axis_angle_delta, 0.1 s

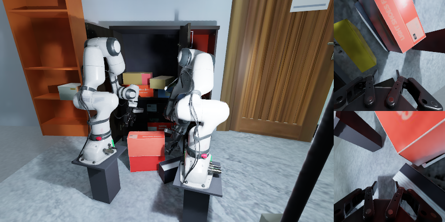R 203 -79 248, -45 35 -82, 85 -12 -52, 57. L 361 314 355, -25 9 -96, -94 23 27, 57. Camera -730 -333 921, 91 26 -33, 27 -96 1

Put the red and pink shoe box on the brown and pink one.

right position: 0.9 -0.5 0.8; rotation: -0.39 -0.56 0.73 9.7; gripper: 5.6
left position: -1.9 -0.6 1.2; rotation: -0.07 0.25 0.97 5.6; gripper: 5.7
